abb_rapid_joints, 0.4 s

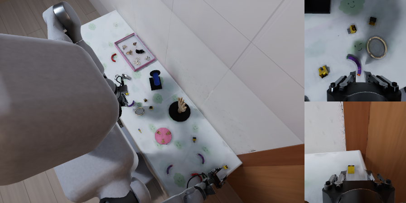R joints -85 72 44 91 19 -11 -7, 451 -424 32, 86 -9 -49, -10 -99 0, 41. L joints -26 -19 126 -129 -90 6 -39, 199 261 41, 24 -10 -97, -38 -92 0, 19. Camera 107 -174 1105, 21 31 -93, 83 -56 0
T_ROB_R: MoveAbsJ [-85.0,71.7,44.0,90.9,18.9,-11.3,-7.0], vmax, fine, tool0;
T_ROB_R: g_MoveTo 41.0;
T_ROB_L: MoveAbsJ [-26.0,-19.3,126.3,-129.2,-90.3,5.8,-38.6], vmax, fine, tool0;
T_ROB_L: g_MoveTo 19.1;

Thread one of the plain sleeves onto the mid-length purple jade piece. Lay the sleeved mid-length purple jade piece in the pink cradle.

T_ROB_R: MoveAbsJ [-83.4,72.3,42.6,89.5,18.3,-10.9,-6.1], vmax, fine, tool0;
T_ROB_R: g_MoveTo 39.6;
T_ROB_L: g_MoveTo 19.4;
